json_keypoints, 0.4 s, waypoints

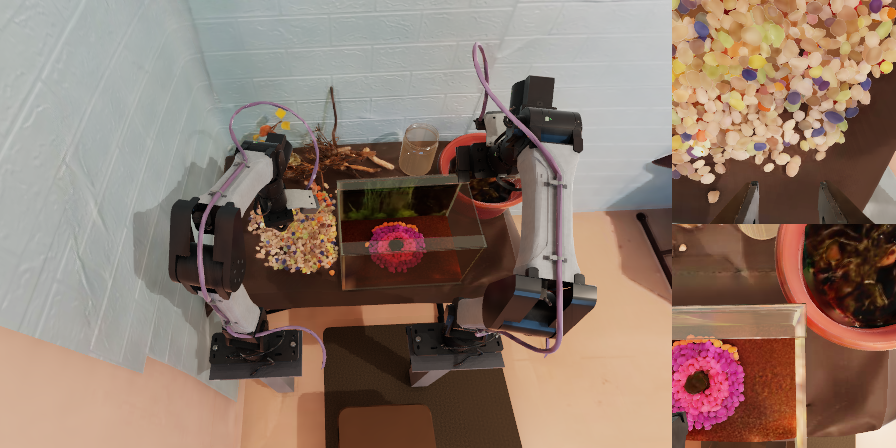R 274 -270 310, 44 1 -90, 2 -100 0, 90. L 275 168 130, -2 -1 -100, -97 -23 2, 25. Camera -194 33 917, 50 0 -86, -4 -100 -2
{"right": {"points": [221.1, -271.0, 417.4, 272.9, -215.4, 309.6, 274.6, -325.0, 309.6]}, "left": {"points": [276.6, 169.1, 249.9, 252.9, 163.1, 130.3, 296.6, 173.6, 129.6]}}

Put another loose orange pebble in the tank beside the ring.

{"right": {"points": [221.1, -271.0, 417.4, 272.8, -215.3, 309.6, 274.6, -324.9, 309.5]}, "left": {"points": [291.6, 180.6, 160.8, 268.5, 176.1, 40.9, 313.2, 185.7, 40.7]}}
